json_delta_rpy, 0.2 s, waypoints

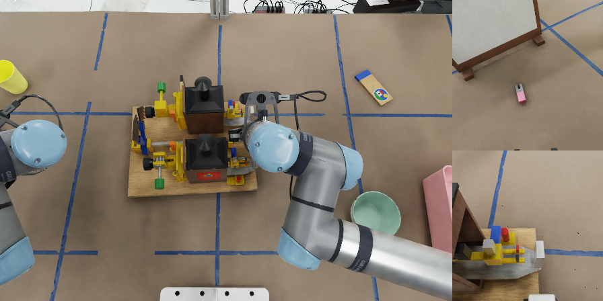R 501 -96 92, 49 1 -87, 4 -100 1, 25. L 400 469 122, 13 63 -77, 88 -43 -20, 34. Camera 187 -18 796, 35 -1 -94, 0 -100 1

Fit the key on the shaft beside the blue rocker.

{"right": {"position": {"x": -1.3, "y": 2.9, "z": -1.2}, "rotation": {"roll": 0.2, "pitch": 2.0, "yaw": 0.5}, "grip": 0.00}, "left": {"position": {"x": 6.4, "y": 71.1, "z": -62.8}, "rotation": {"roll": 7.1, "pitch": -13.6, "yaw": 8.6}}}
